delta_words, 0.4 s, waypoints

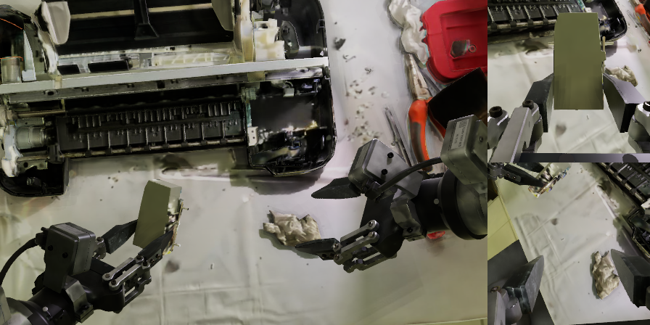R 92 713 31, -66 75 -7, 32 36 88, 65. L -88 760 21, 55 64 54, 83 -43 -35, 42. Camera 869, 2 99 13, 100 -2 0

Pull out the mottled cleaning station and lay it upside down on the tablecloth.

R right 16 down 35 near 10 tipaway 6 ccw 4 tipright 12 open 1 L left 11 down 34 near 1 tipnear 5 cw 1 tipleft 16 close 42
